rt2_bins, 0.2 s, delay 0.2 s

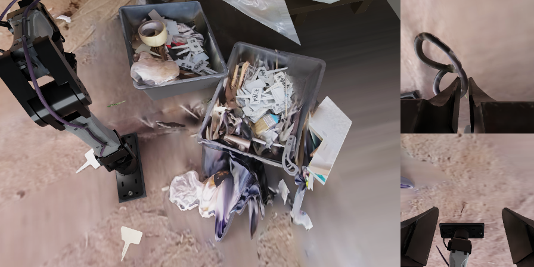R 277 -277 300, 45 0 -89, -2 -100 -2, 87. L -114 506 103, -36 4 -93, 27 96 -6, 11. Camera 198 -13 772, 5 36 -93, 97 -22 -3

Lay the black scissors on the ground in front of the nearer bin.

0 128 128 128 128 128 128 0 127 128 113 128 129 128 255
